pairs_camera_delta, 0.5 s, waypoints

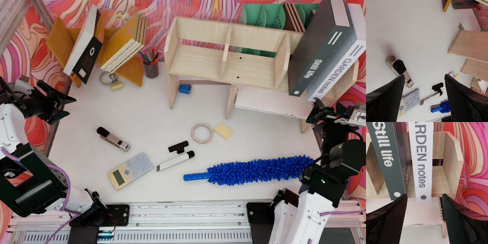R 416 -53 632, 23 -93 29, 97 21 -12, 53. L -403 -57 775, 26 -30 92, 60 -70 -39, 61. Camera 849, -1 -50 -86

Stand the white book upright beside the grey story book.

done
